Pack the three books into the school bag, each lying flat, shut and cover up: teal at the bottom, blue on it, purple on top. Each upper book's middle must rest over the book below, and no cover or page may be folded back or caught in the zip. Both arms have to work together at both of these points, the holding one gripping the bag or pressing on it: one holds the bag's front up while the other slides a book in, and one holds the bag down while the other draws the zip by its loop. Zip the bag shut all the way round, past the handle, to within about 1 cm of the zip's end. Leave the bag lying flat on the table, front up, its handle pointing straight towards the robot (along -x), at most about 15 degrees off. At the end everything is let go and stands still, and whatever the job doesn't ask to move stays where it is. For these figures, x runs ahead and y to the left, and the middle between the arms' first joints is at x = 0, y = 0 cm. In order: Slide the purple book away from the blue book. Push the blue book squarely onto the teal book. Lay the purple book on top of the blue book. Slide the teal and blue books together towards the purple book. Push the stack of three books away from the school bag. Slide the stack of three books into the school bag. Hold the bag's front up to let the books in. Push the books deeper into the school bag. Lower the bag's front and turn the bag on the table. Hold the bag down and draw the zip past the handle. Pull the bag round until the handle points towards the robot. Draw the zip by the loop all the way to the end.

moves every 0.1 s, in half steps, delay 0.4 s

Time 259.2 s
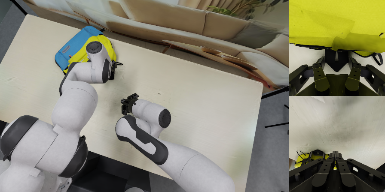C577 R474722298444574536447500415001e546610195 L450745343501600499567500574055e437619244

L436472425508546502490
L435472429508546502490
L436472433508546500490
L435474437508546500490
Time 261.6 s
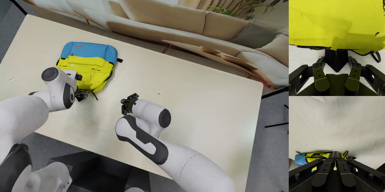C577 R474722298444574536447500415001e546610195 L408743310500600497599499484055e412595235

L494506490506510501490
L494506490506508501490
L494506490506508501490
L494506490506508501490
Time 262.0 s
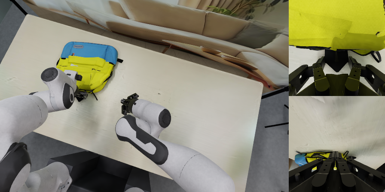C577 R474722298444574536447500415001e546610195 L408744310501600497599499483055e411595236

L494506490506508501490
L494504490506508501490
L494504490506508501490
L494504490506508501490
L494504490506508501490
L494504490506508501490
L496504491506506501490
L496502489
L498502489
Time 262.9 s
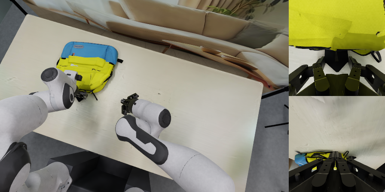C577 R474722298444574536447500415001e546610195 L408744310501600497598499482055e411595236

L498500491
L500500492
L500500492
L500500492
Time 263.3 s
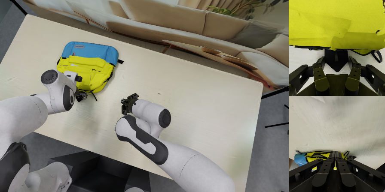C577 R474722298444574536447500415001e546610195 L408744310500600500598500479055e411595236

R471506499499498498532 L500500492
R442512501497496495532 L500500492
R442512501497498495529 L499500494
R432514502496498493520 L499500494
R427516503496498491511
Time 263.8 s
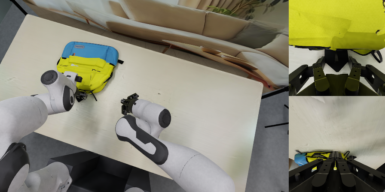C577 R474722298444574536447500415003e545610196 L408744310500600500598500479055e410595236

R448512504496500491500
R441514505496500491500
R436516503496500491500
R452514503498500491500
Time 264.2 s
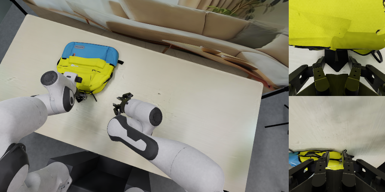C577 R464724298444576533448499414032e541609202 L407744309500600500598500479055e410595236

R446516503498498491500
R446514503498498491500
R453514505498500493500
R457514508497500495500
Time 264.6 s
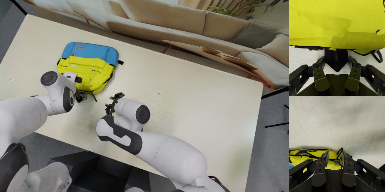C577 R454726298446578531449499414033e533607209 L407744309500600500598500478055e410595236

R465516510
R472516512
R481514510
R486514509
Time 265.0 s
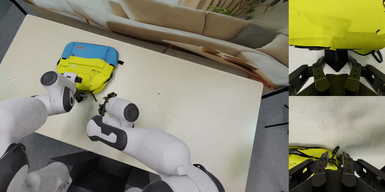C577 R445728299448580529451500413033e525606215 L407744309500600500598500478055e410595236

R487512509
R487514509
R486514509
R484514508
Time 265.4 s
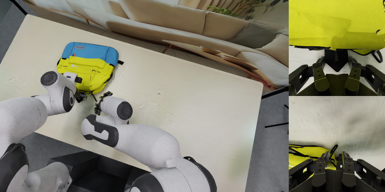C577 R440730300449581529451500413033e520607219 L407744309500600500598500478055e410595236

R484514506
R486512505
R491512504
R493510502
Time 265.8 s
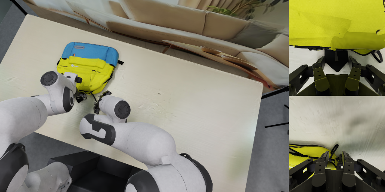C577 R438731301450581529451501413033e518607221 L407744309500600500598500478055e410595236

R496510501
R496508501
R496508499
R496508499
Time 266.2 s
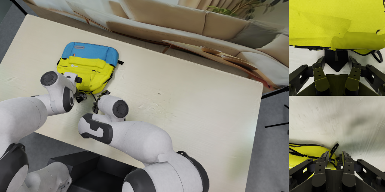C577 R437731302450582529451501413033e516607222 L407744309500600500598500478055e410595236

R496506501
R496506501
R496506501
R496506501
R496506499
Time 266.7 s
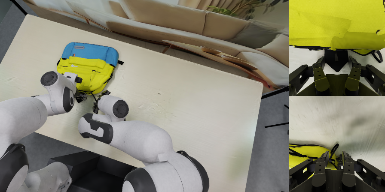C577 R437732302450581529451501413033e517608222 L408744309500600500598500479055e410595236

R496506499
R498504500
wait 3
L499500504
R491516502 L499500504
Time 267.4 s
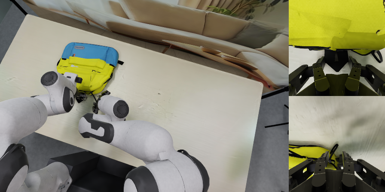C577 R437733302449581529450500413033e517609223 L408744309500600500598500479055e410594236

R485530505 L499500504
R485530505 L499500504
R480532506 L499500504
R482530508 L499500504
R484526508 L499500504
R486522509 L499500504
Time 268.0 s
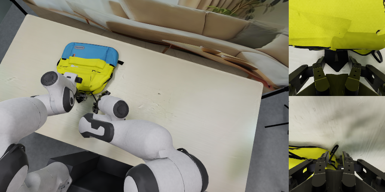C577 R436734302449581529450499413033e517610224 L408744309500600500598500479055e410594236

R487518509 L499500504
R489516510 L499500504
R489514512 L499500504
R489516512 L499500504
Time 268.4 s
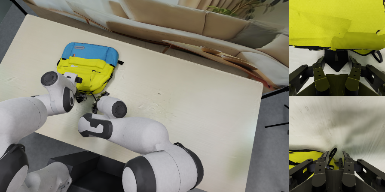C577 R434739302449581529450499414033e515613228 L408744309500600500598500479055e410594236

R489514510 L499500504
R492510508 L499500504
R494504507 L499500504
R499502506 L499500504
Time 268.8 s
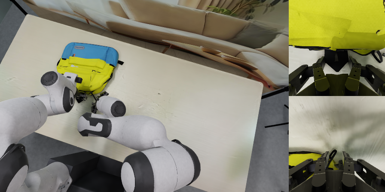C577 R432741303449581528449498414033e514616230 L408744309500600500598500479055e410594236

R499500506 L499500504
R499498506 L499500504
R499498504 L499500504
R499498504 L499500504
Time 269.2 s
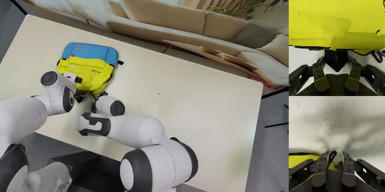C577 R431743304449581528449498414033e514617232 L408744309500600500598500479055e410594236

R499498504 L499500504
R499498504 L499500504
R499498504 L499500504
L499500504
L499500504
L499500504
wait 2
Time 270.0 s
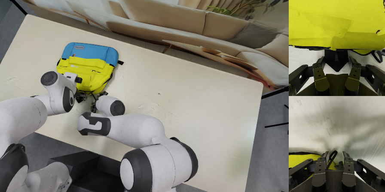C577 R431743304449581529450499413033e514617232 L408744309500600499598500479055e410594236

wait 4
R500500500500500498467
R500500500500500498467
R500500500500500498470
R500498500500500498480
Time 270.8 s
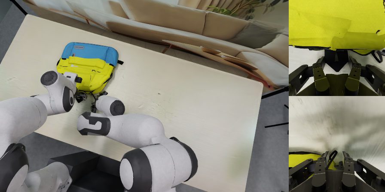C577 R431743304449581529451500413033e513617232 L407744309500600499598500479055e410595236

R500498498500500500487
R500498498500500500487
R500498498500500500487
hold
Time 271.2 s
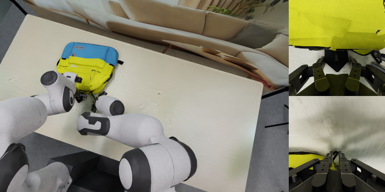C577 R431743304449581529450500413014e513617232 L407744309500600500598500479055e410595236

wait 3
R504498499
R510498502
R516498504
R521496505
R525492508491498496490
R528488511483496492490
R530480511469492484490
R529472509458490478490
R522466501453484472490
R519460498454482470490
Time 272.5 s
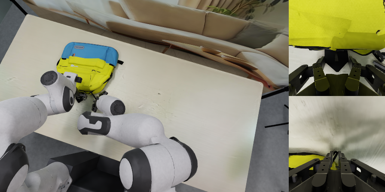C577 R432743305449581529450499413012e512616232 L407744309500600500598500479055e410595236

R516458500456480469490
R516456502456476469490
R512466501469482476490
R510476500479490485490
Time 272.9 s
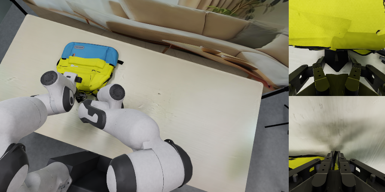C577 R435742307455588510456488411010e506611229 L407744309500600500598500479055e410595236

R509486498488496489490
R507488496492498492490
R507490496494500492490
R507490496493500494490
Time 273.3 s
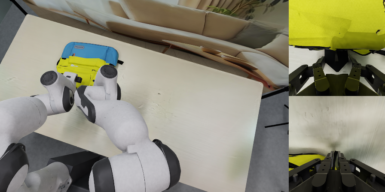C577 R436738308465593490463476410010e498609229 L407744309500600500598500479055e410595236

R507490496493500494490
R507490496493500494490
R507490496493500494490
R507490496493500494490
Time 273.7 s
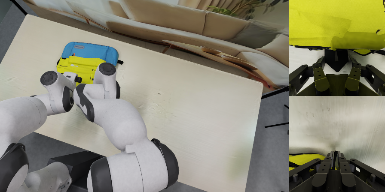C577 R437737308466593488464475410010e497609229 L407744309500600500598500479055e410595236

R507490498495500495490
R505492497
R503496495
R504498493
R502500492
R502500492
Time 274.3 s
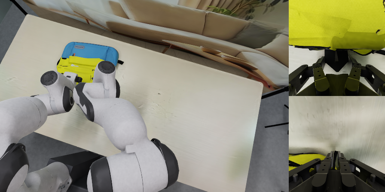C577 R437736308467594486463474411010e497609229 L407744309500600500598500479055e410595236

R502500492
R502500492
R502498492
R502498492
R501498494
R501498494
R510498500500494498490
R519498509501490496490
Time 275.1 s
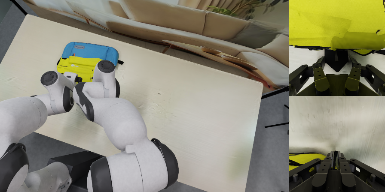C577 R437736308468594486463474411010e497609229 L407744309500600500598500479055e410595236

R527500515501486494490
R532500520501484494490
R535504525501484496490
R536508529501482496490
R536510531503482497490
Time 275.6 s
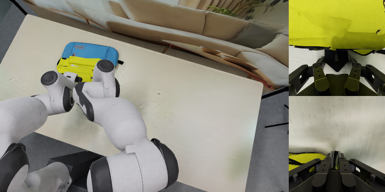C577 R438736309469594486464475410010e497609229 L407744309500600500598500479055e410595236

R535514535503482497490
R534516537503482497490
R534518539503482497490
R534520539503482495490
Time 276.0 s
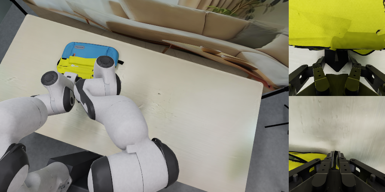C577 R441734311473595484470476408010e497609229 L408744309500600500598500479055e410595236

R533522541505484495490
R533524541505484495490
R535524541505484497491
R536524539505486497491
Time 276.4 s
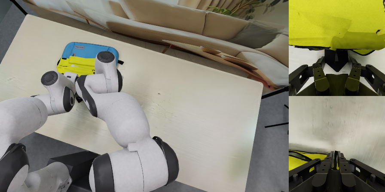C577 R445734315477596483477477405010e498611231 L408744309500600500598500479055e410595236

R538526540507486496491
R536526537507488496491
R533526533505488495491
R530528528505490497491
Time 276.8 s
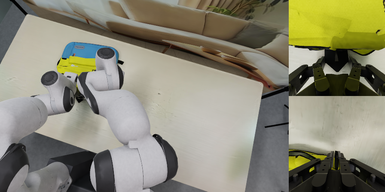C577 R448734319481597483482480404009e497613232 L408744309500600500598500479055e410595236

R526528521503492497491
R524530520502492499491
R524530520503490497491
R526530521503490497491
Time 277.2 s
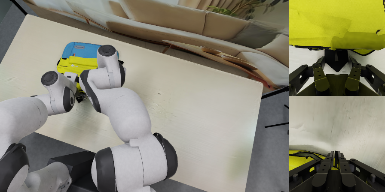C577 R451734323484598486486483402009e498614233 L408744309500600500598500479055e410595236

R526530521503490497491
R521528515502492499491
R518528510500494500491
R515526508
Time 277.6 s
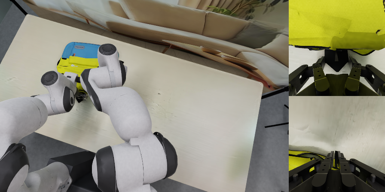C577 R453734325485598487488485402009e498615234 L408744309500600500598500479055e410595236

R513526505
R513526505
R511526505
R511526505
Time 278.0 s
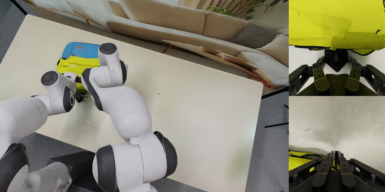C577 R455735326486598487489486402009e498616235 L408744309500600500598500479055e410595236

R511526505
R511526505
R511526505
R511524505
R509518504
R508512502
R508512502
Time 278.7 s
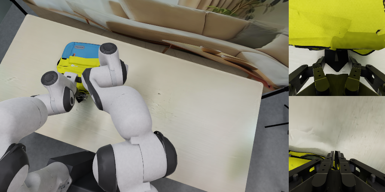C577 R455735327486598487490486402009e498616235 L408744309500600500598500479055e410595236

R508510502
R506510499
R506510499
R506510499
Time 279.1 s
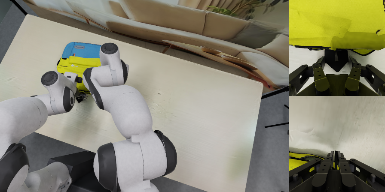C577 R455737327486598487491485401009e498618236 L408744309500600500598500479055e410595236

R506510499
R506510499
R506510499
R506510499
R511508505502498499491 L498498500
R516506510503496497491 L496496499
R521508515505496495491 L496494499
R526510521508494494491 L494494501500502500490
R533512526510494494491 L492494500
R539514534512492493491 L490494500500506500490
R544516539516490494491 L485494501500506500490
R549518547518488492491 L484494500500508500490
R551518553522488493491 L479494501500510500490
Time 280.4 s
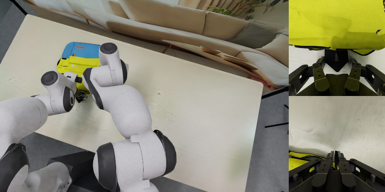C577 R455737327487598487493486401009e497618236 L408744309500600500598500479055e410595236

R554518558524488493491 L477494501500512500490
R556518565526488494491 L475494500500512500490
R559518570526488494490 L474496498498512500490
R559516574526486494490 L474496498498514500490
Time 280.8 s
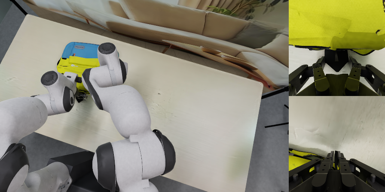C577 R456737329490599489499489401009e497618236 L408744309500600500598500478055e410595236

R554512577524486495490 L472498495498512501490
R538504573521488499491 L477498494498512501490
R517492566516488502491 L487498495500510502490
R507486557514488501491 L493500496500508500490
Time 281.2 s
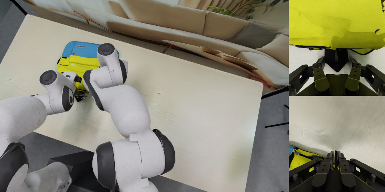C577 R458738332493600494506495400010e497619237 L406744310500600500597500476055e410595236

R505484557514490503491 L495500497500508500490
R503484554512492503491 L497502497500506500490
R505484555512494503491 L501502496
R506486545510496502491 L503502497
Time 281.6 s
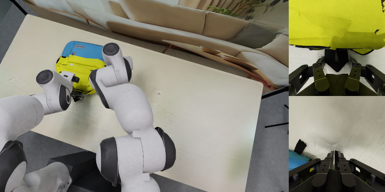C577 R464741340495600501513501401009e498623239 L403744310500600500596500472055e409594236

R507488541510496502491 L505502497
R507488539508496502491 L505504497
R507490532507498504491 L505504497
R509490533505500503491 L505504497
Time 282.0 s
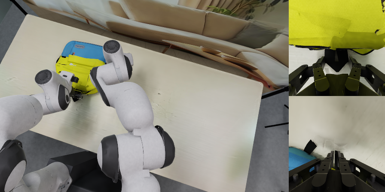C577 R465741345495600504518505402009e498625240 L402744310500600500596500471055e408594237

R511492533 L505504497
R511492533 L505504497
R512492534 L505504497
R512492528 L505504497
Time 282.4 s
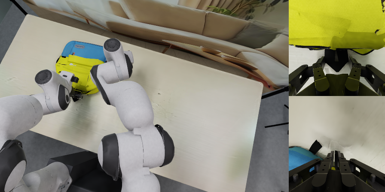C577 R465740348494600505520506402009e498627241 L402744310500600500596500471055e408594237

R509492521 L505502497
R509492514 L505502497
R506492510 L505502497
R505492505 L505502497
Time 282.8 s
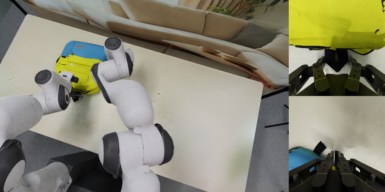C577 R465740351494600507520508402009e498628242 L402744310501600500596499471055e408594237

R503490503 L505502497
R503490503 L505502497
R503490503 L505502497
R501490502 L503502497
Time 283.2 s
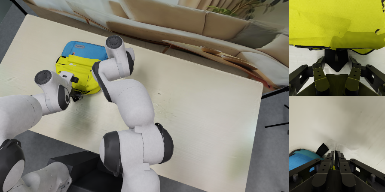C577 R466740353494600507520508402009e498630243 L402744310501600500596499471055e408594237

R501490504 L503502497
R501490504 L503502497
R501490504 L503502497
R501490504 L503502497
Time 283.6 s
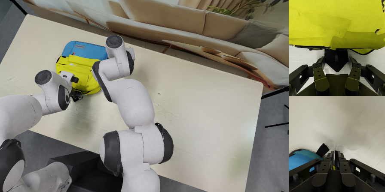C577 R466740353494600506520507402009e498630243 L402744310501600500596499470055e408594237

R501490504 L503502497
R499490504 L503502497
R499492504 L503502497
R500490508
R502488511
R503486515
R504484519
R503484523
R502482525
R500482525505502503491
R500482525505502503491 L494500499
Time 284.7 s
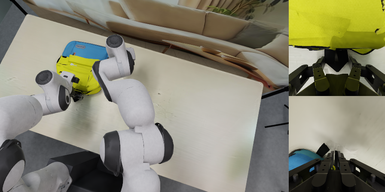C577 R467740352494600506520507402009e498630243 L403744310500600500595500469055e408594237

R500482525505502503491 L494500499
R500482525505502503491 L494500499
R500482525506502501491 L494500499
R500482525508502502491 L494500499
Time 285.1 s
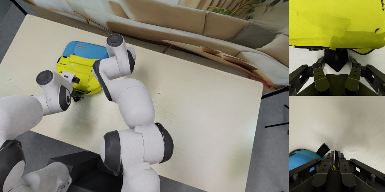C577 R467740353495600505521506402009e498631243 L403744310500600500595500469055e408594237

R500482525508502502491 L494500499
R500482525508502502491 L494500499
R500482525508502502491 L494500499
R500482525508502502491 L494500499
